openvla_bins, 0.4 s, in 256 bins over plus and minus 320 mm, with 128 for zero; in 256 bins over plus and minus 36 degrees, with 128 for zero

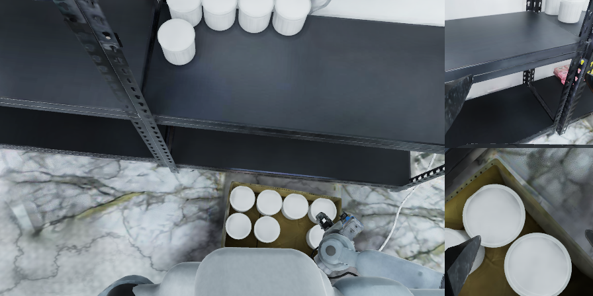R 385 267 1276, 27 -3 96, 70 69 -17, 101. L -531 30 813, 48 -73 49, 87 46 -17, 101. Camera 887, 0 -29 -96

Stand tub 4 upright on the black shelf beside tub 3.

119 141 131 119 131 142 255 128 128 128 128 128 128 255
